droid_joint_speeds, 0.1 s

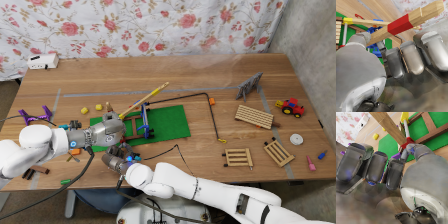R joints -34 -19 -69 -111 -152 48 20, 459 151 44, 96 -9 -26, -2 -97 25, 0, tips -35 -162 231, -36 -166 233, -19 -147 138, 2 -149 134, 22 -157 126. L joints 67 68 -1 -134 119 -35 22, 480 165 190, 91 3 -41, 6 -100 6, 13, tips -68 158 223, -68 180 224, -35 155 127, -17 158 124, 2 165 116. Camera 33 -8 896, 56 -3 -83, -6 -100 0

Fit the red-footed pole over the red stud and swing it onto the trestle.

[0.00, -0.01, 0.00, -0.02, 0.00, 0.00, 0.00, 1.00, 0.000, 0.000, 0.000, 0.000, 0.000, 0.000, 0.000, 0.000, 0.000, 0.000, 0.000, 0.000, 0.000, 0.000, 0.000, 0.00, -0.11, -0.03, -0.01, 0.09, -0.09, 0.05, 1.00, 0.000, 0.000, 0.000, 0.000, 0.000, 0.000, 0.000, 0.000, 0.000, 0.000, 0.000, 0.000, 0.000, 0.000, 0.000]
